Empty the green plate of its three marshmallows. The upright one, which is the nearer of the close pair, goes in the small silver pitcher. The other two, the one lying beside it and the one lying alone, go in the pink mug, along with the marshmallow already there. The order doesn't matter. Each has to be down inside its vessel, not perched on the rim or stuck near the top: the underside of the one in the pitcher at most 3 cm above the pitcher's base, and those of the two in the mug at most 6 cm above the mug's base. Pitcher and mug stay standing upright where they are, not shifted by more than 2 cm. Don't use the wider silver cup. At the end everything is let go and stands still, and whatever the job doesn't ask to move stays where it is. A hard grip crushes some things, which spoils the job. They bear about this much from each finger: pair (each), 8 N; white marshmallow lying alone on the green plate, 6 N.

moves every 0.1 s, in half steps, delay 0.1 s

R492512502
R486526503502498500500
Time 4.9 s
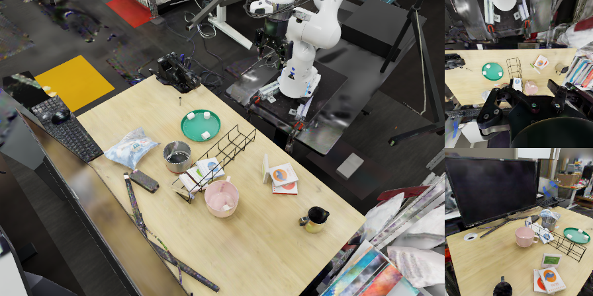C555 R541686468496598479566486426088e620630574

R472548506502496500460
R457564510502492500460
R447576513504490502462
R441582515506488502472
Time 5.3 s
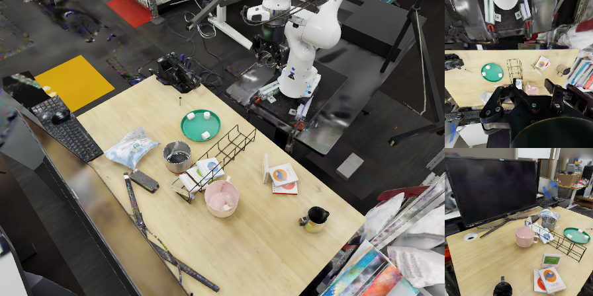C555 R539693468497598479567486427071e619628573

R441582515506488502481
R441582515508488502491
R441582517508486502500
R439580517508486502500
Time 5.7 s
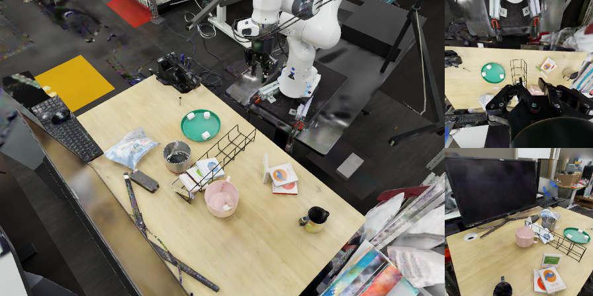C555 R532705470499598482570488430047e615624569

R439580517508484502500
R437580518508484502500
R437580520508484502500
R435580520508484502500
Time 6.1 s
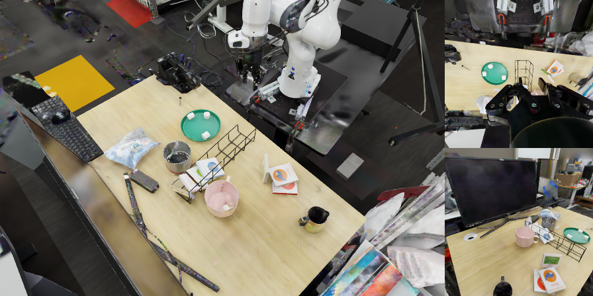C555 R525716472499599485575490434048e608618562

R433578522510484503500
R432578524510484503500
R428574526510484503500
R424572528510484503500
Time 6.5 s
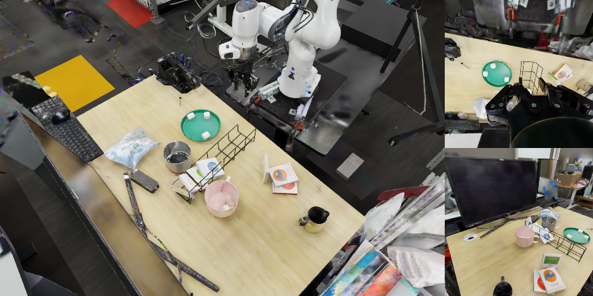C555 R518728475500599488579492439048e599612554

R420566529510484503500
R416564531510484503500
R414560535510484503500
R412556537510484503500
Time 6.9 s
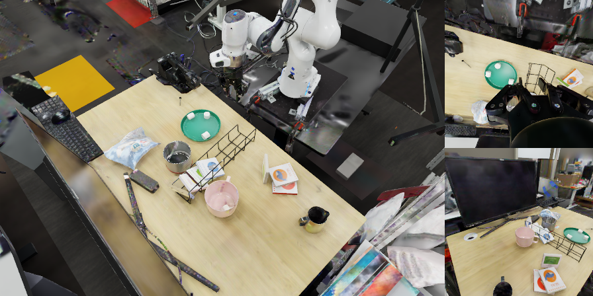C555 R509738479501600491583494444048e589609544

R409550541510484503500
R407544543510484503500
R407542543508484502500
R409544541508486502500
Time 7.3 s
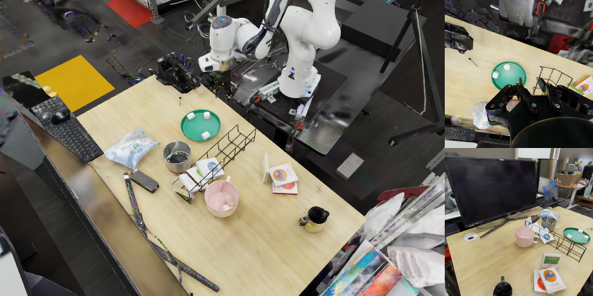C555 R498745486501600495586497449048e579608534

R416552535506488502500
R422560532506488502500
R432572526506490502500
R441576521504492500500
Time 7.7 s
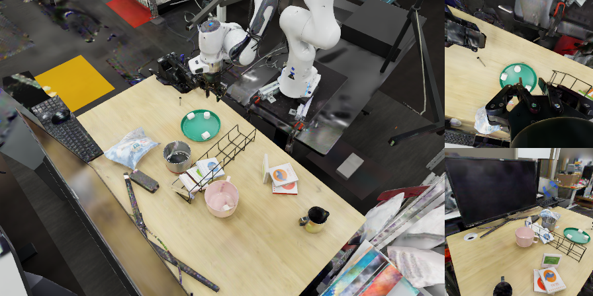C555 R489752492501600498589498454048e569609525

R453562513504494500500
R461556510504494502500
R468548504
R474542500
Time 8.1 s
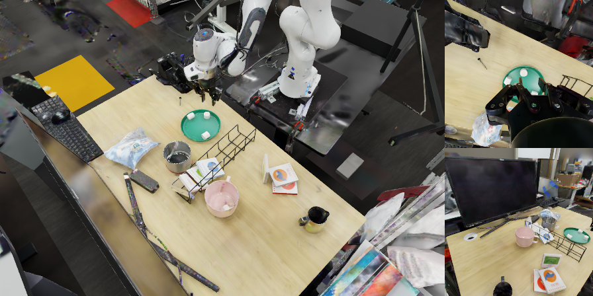C555 R484762495502600500590499456048e561613515

R476536499
R478528501
R478522501
R480520499
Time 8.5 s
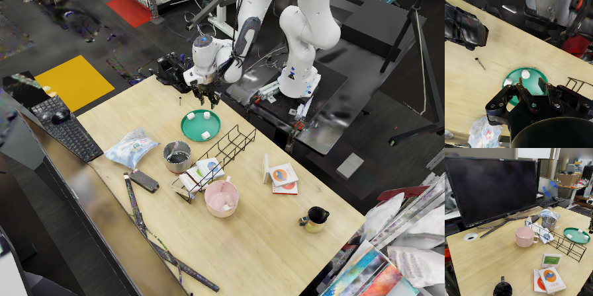C555 R483767495501600501590499457048e556615510

R482518499
R484518499
R484518499
R484514497
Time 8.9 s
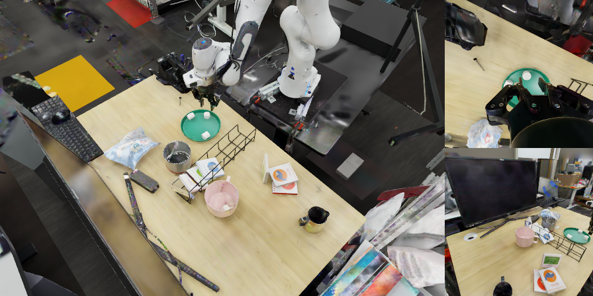C555 R482770495501600501590499457048e554617508

R484508497
R484502497
R484500497
R486498497
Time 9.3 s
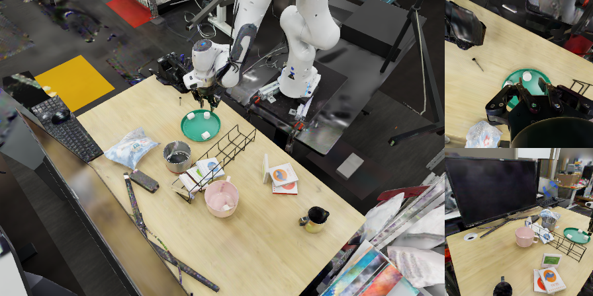C555 R482772495501600501590499457048e553618507

R488500499
R492500500
hold
hold
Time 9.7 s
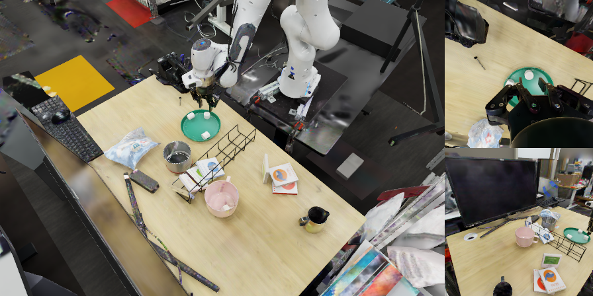C555 R480771495500600500590500457048e553618507

hold
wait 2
R500508498
R500518498
R500528498
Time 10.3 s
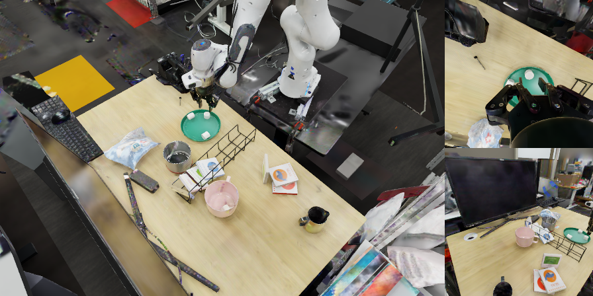C555 R480772495500600500590500457048e552618506

R500536500
R498538500
R498536502
R496530502
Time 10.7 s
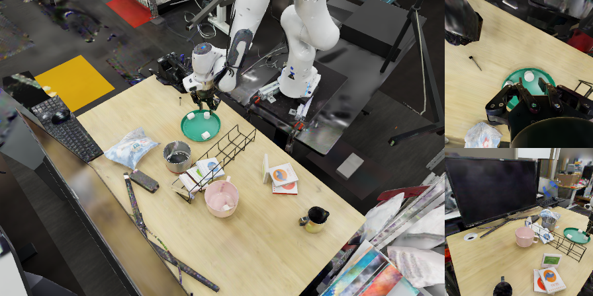C555 R481777494500600500590500457048e549620504

R496526502
R496520500
R496516500
R496512500
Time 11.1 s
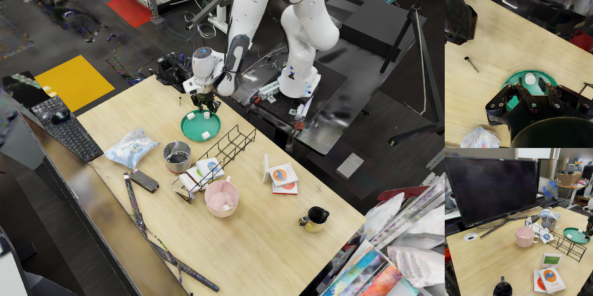C555 R481781495500600500590500457048e546623502

R496510500
R498506500
R498504500
R498502500500500500477
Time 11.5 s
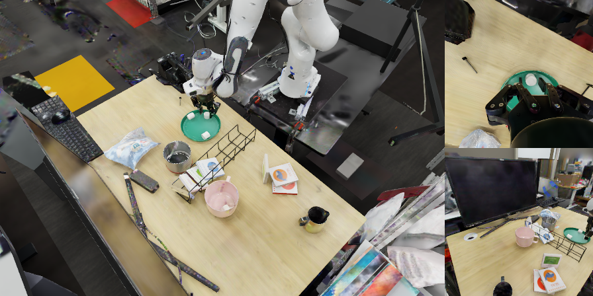C555 R481782495500600500590500457048e545624502

R498500500500500500477
R498500500500500500480
R498500500498500500489
hold
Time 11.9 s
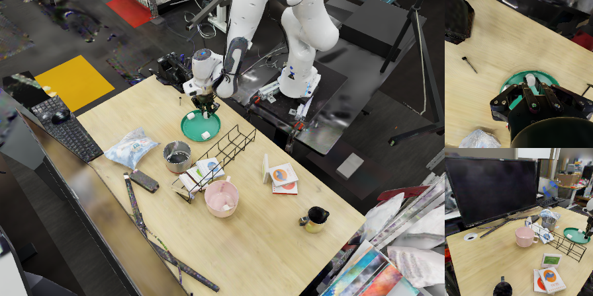C555 R481782495500600500590500457025e544624502

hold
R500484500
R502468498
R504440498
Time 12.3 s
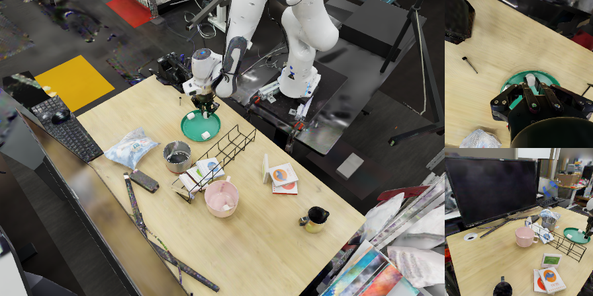C555 R480782495500600500590500457024e545624502

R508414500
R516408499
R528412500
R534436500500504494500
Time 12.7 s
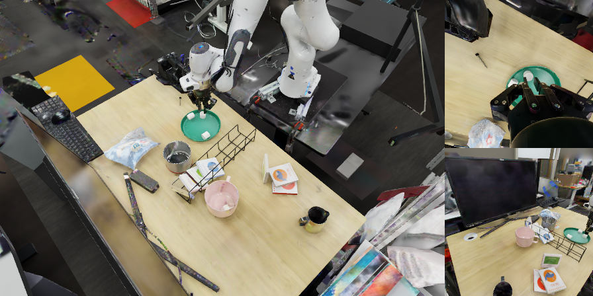C555 R477774495498600500591502459024e549620505

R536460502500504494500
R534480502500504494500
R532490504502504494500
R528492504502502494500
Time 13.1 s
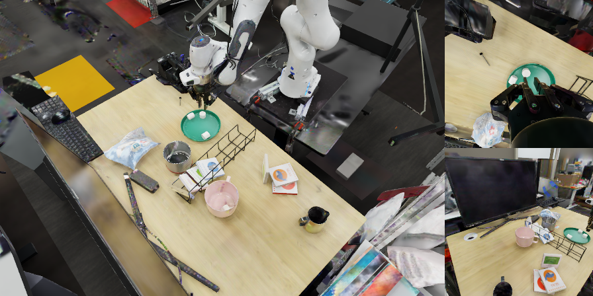C555 R478768494498600499591502458024e554617508

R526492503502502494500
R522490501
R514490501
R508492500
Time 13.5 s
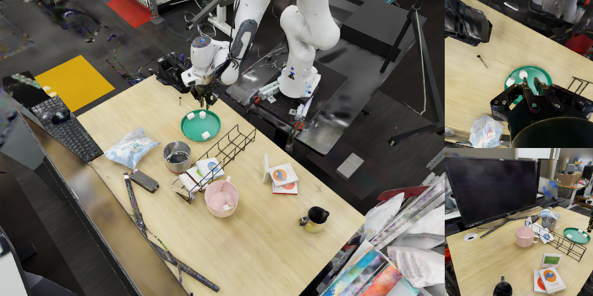C555 R480768495500600500591500458024e555616509

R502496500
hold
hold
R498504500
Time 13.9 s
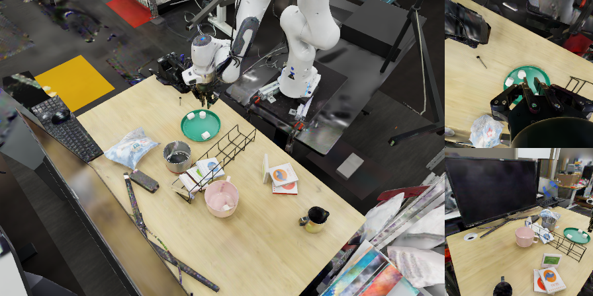C555 R481767495501600500590499457024e556615510

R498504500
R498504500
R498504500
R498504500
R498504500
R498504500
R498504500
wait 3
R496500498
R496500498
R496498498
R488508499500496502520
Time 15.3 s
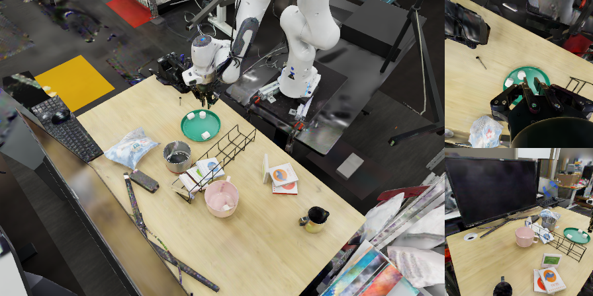C555 R482767495501600500590499457024e555616510

R480516501500490502520
R472528502500480500517
R464538506500472500508
R464540506498474502500
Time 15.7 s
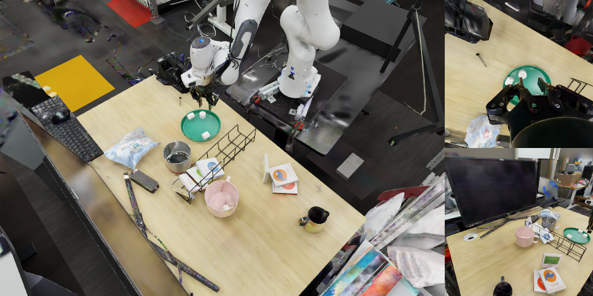C555 R480769494501600501593499463045e554617508

R468540506498478502500
R476538505498486502500
R484534503498492502500
R488532501498496504500
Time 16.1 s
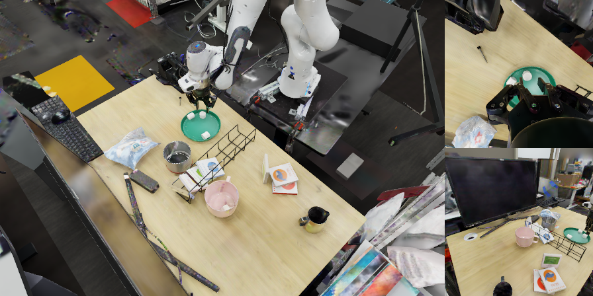C555 R477774495502600501596499472045e548620505

R490530501
R490528501
R490526503
R490522505
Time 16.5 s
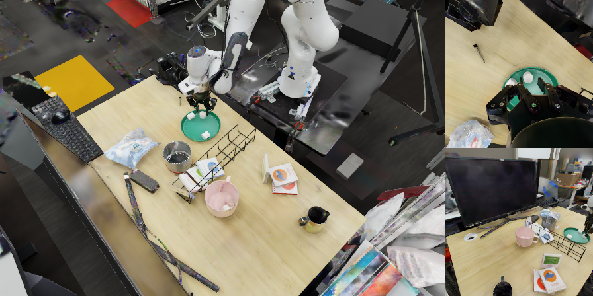C555 R477779495502600502596499473045e545623503

R490520505
R490516505
R490512503
R490508503
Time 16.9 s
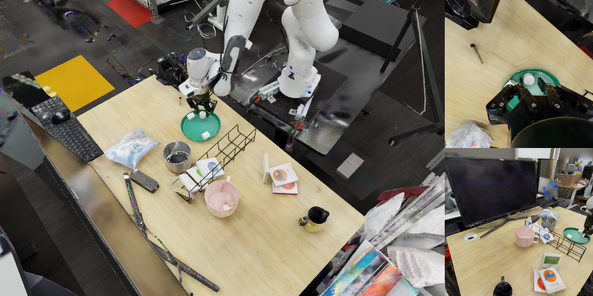C555 R477781495502600502596499473045e543624503

R490504503
R490504503496498504480
R492502504496498504480
R492502504496500504483
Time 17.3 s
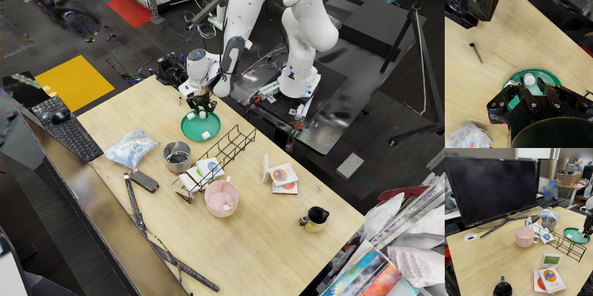C555 R476782495502600501596499473037e543625502

R494502506498500502493
R496502504
hold
R500484498
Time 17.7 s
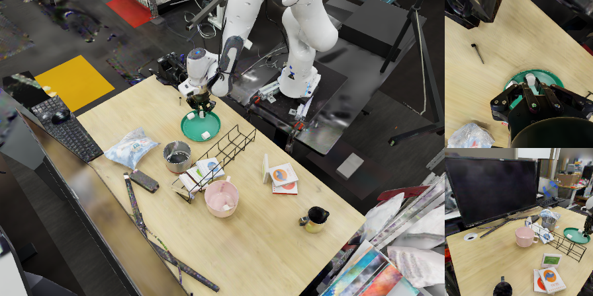C555 R476782495501600500596499473024e542625503

R502470498
R504440498
R508414500
R514406501
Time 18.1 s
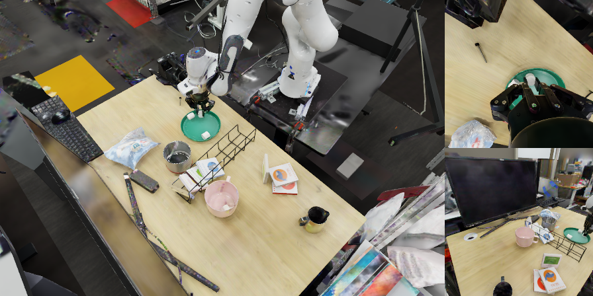C555 R474780495499600500597501474024e543624504

R524410501
R532434502500504494500
R536460504500504494500
R534478506502504494500
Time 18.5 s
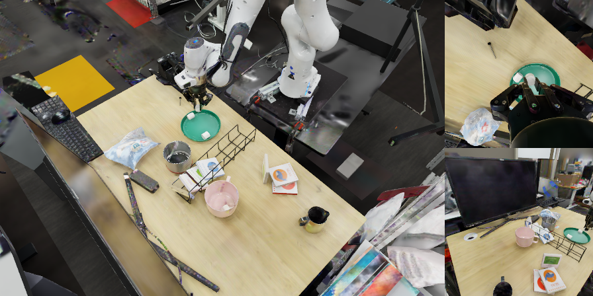C555 R472769495498600499597502475024e549619507

R532488508502502494500
R528490506504502494500
R526490505504502494500
R522488503502504494500
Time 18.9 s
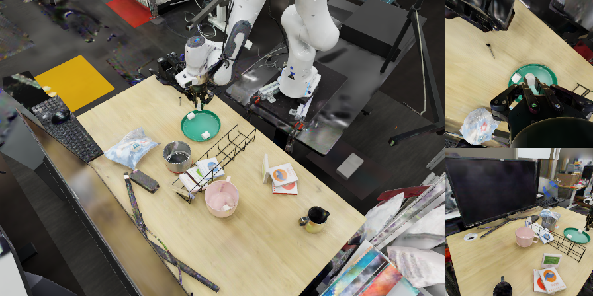C555 R474769495499600499597501475024e551618508

R514488501
R508492500
R502496502
hold
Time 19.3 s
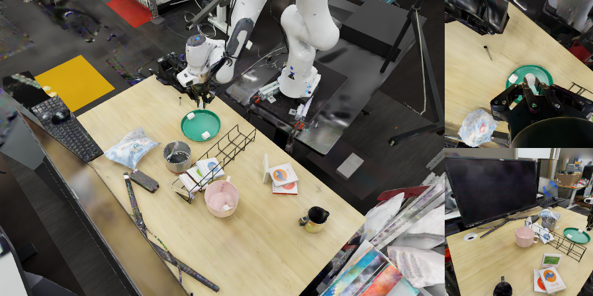C555 R476767495501600500596499473024e553617509

hold
R498504500
R498504500
R498504500
R498504500
R498504500
R498504500
R498504500
R498504500
R498502500
R496502498
R496502498
R496500498
R496500498
R496484496
R496468496
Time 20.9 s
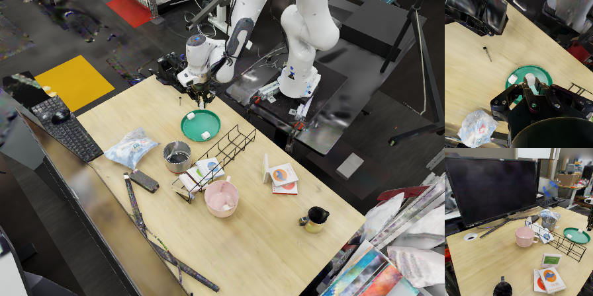C555 R476767496501600500596499473024e553617510

R505440488500498502500
R517412481
R536398466496496500500
R551394453494496500500
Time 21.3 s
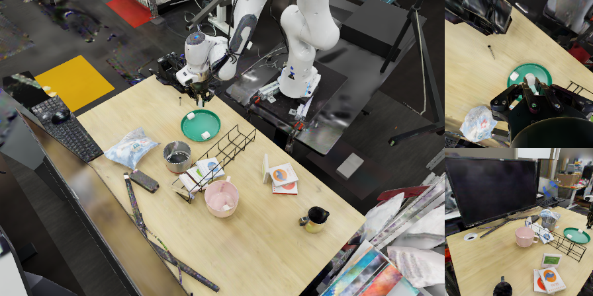C555 R475761494500600502597501475024e556615512

R565410444494498498500
R575428442496498498500
R580450438
R580464436496496498500
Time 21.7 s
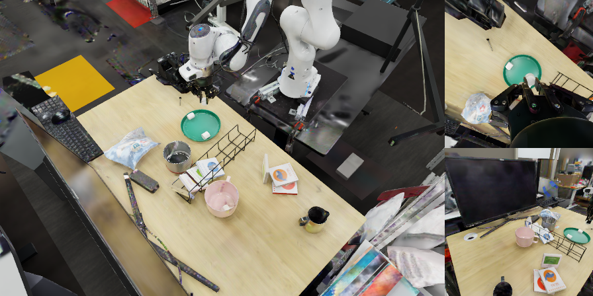C555 R481749485500600501597500476024e566610520

R580474434
R578480434498496500500
R578486436
R578488436498496500500
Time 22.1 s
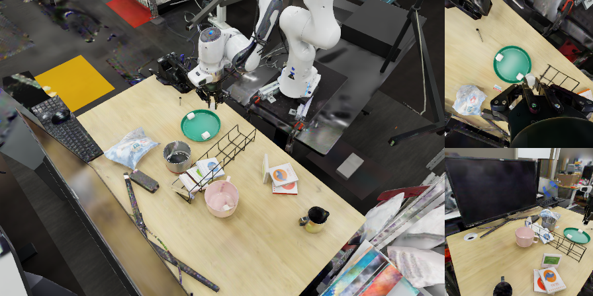C555 R491746474500600501598500478024e571609522

R576490436498496498500
R574492436498494498500
R574492436
R574492436498496498500
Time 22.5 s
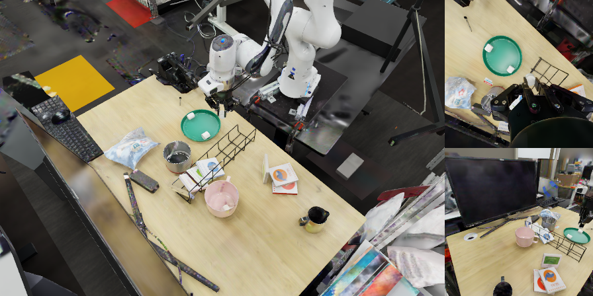C555 R500746463500600501598500481024e573609521

R574492436498496498500
R574492436
R574492436498496498500
R572492434
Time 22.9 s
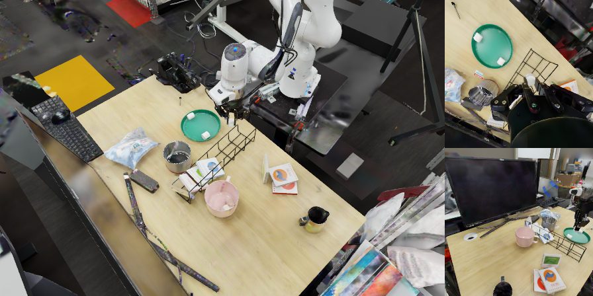C555 R510746452499600501599501484024e575609520

R570492432498496498500
R566494430
R564494428498498496500
R564498428500498496500
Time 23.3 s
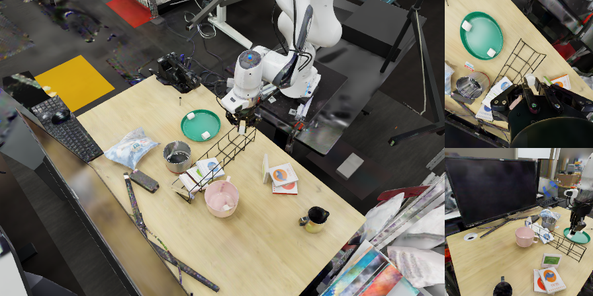C555 R520745442498600500599502487024e576609518

R564500426500498496500
R565502424500498496500
R565502424500498494500
R564504426500498494500
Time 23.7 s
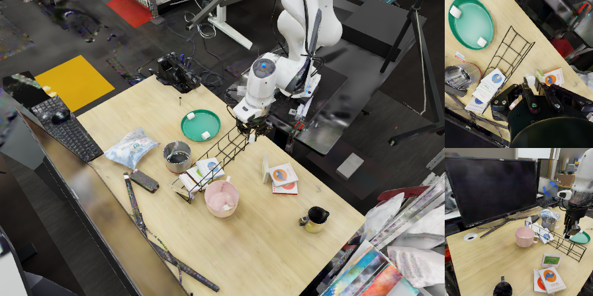C555 R529744431498600500599502490024e577609514

R562502425500498494500
R563502423500498494500
R565502424502498494500
R565502424502498494500
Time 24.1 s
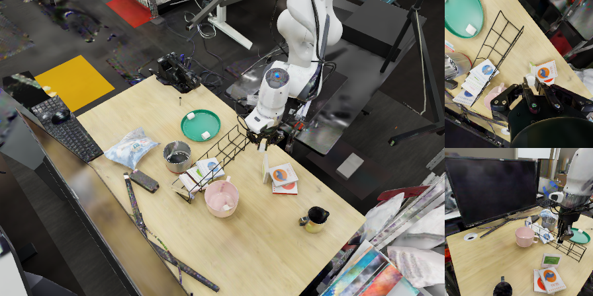C555 R538744420498600499600502492024e577610509

R565504424
R565504424502498494500
R565504424
R565504424502498496500
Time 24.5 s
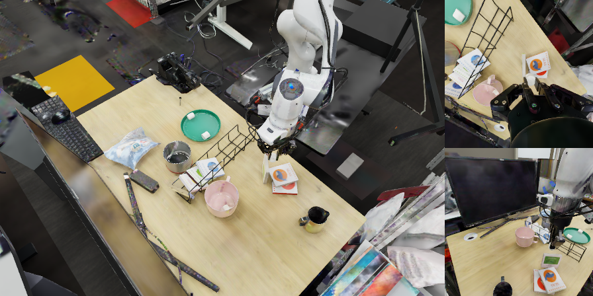C555 R547744409498600499600501494024e577612503

R563504421
R563504423502498496500
R561504423502496498500
R559504423
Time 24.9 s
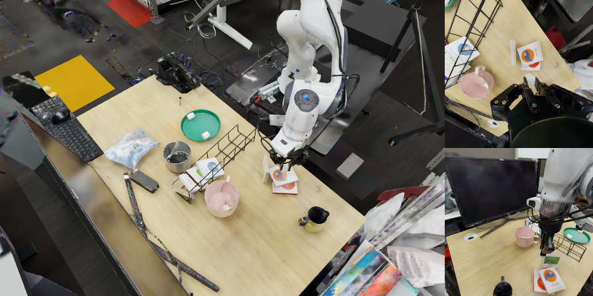C555 R557744398499600499600500496024e577615496

R559504423
R557504423504496498500
R557506423
R555508423
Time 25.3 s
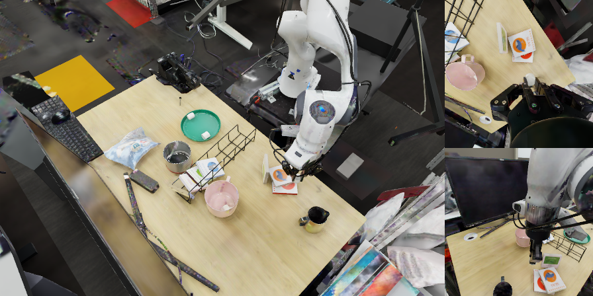C555 R567744387500600499600500498024e578618489

R555514421
R557518421
R557528423
R552532427
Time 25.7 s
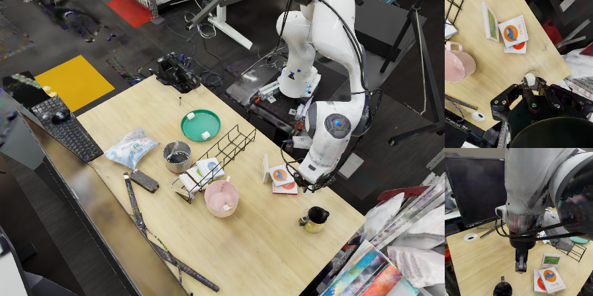C555 R575746376501600499600499499024e579623482

R537530444
R527534455
R518534465
R516532471
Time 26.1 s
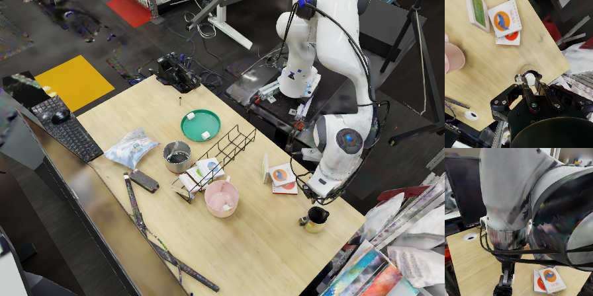C555 R582750368501600499600499499024e580629474

R515528475
R513522481
R511520485
R507518488
